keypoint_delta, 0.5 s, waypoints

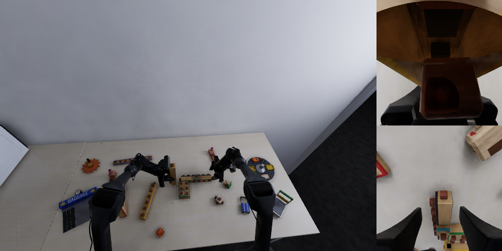R 173 913 466, -38 93 -3, 7 0 -100, 57. L -73 864 422, 71 70 2, 11 -8 -99, 32. Camera 971, 2 72 69, 100 -2 0

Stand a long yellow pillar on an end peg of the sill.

R500500500500500505500500496 L496494505498502518501498492
